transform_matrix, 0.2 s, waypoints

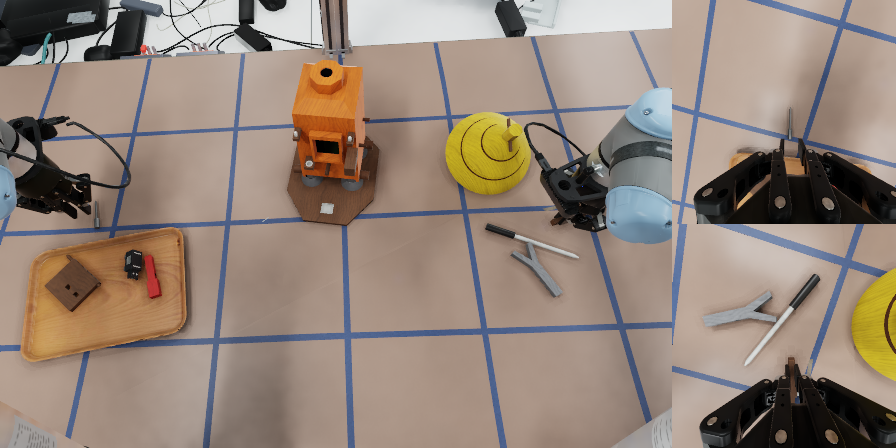R 518 -428 26, 0 0 -100, 96 29 0, 10. L 565 517 67, 0 0 -100, 25 -97 0, 25. Camera 166 -19 798, 42 4 -91, -3 -100 -5
right matrix: -0.289 0.957 0.002 0.518 0.957 0.289 -0.003 -0.428 -0.004 0.001 -1.000 0.026; gripper: 0.010
left matrix: 0.968 0.252 -0.002 0.565 0.252 -0.968 -0.003 0.517 -0.003 0.003 -1.000 0.067; gripper: 0.025

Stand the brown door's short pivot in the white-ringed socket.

right matrix: -0.290 0.957 -0.015 0.517 0.957 0.290 0.002 -0.427 0.006 -0.014 -1.000 0.020; gripper: 0.000
left matrix: 0.970 0.242 -0.002 0.564 0.242 -0.970 -0.005 0.518 -0.003 0.004 -1.000 0.067
